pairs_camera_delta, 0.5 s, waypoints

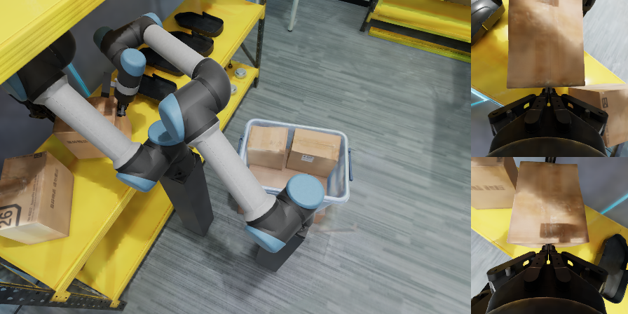R -455 -176 1101, -47 46 76, -12 -88 46, 1. L -706 -152 1082, 32 59 74, 13 75 -65, 1. Camera 1076, 0 -50 -87

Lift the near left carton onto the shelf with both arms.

R: position x=+3 y=+10 z=+11 rotation rx=+0.1 ry=-0.6 rz=-0.2 grip=-1 | L: position x=-5 y=+12 z=+13 rotation rx=-0.2 ry=+0.4 rz=-0.6 grip=-1
